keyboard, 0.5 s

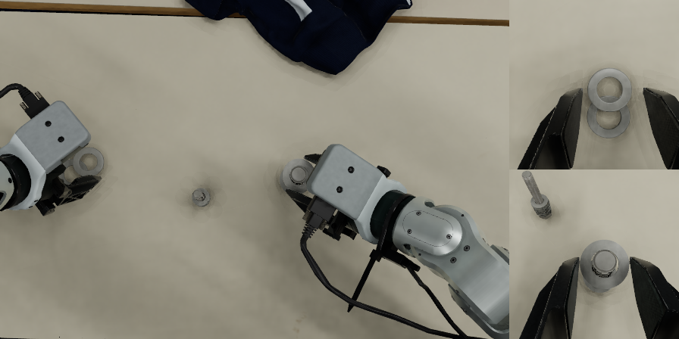R 52 615 72, -69 61 40, 50 -1 87, 34. L -202 661 93, 37 89 28, 64 -2 -77, 42. Camera 683, 0 99 13, 100 0 0

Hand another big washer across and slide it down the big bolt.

R> f21 k2 l2 x34 L> f11
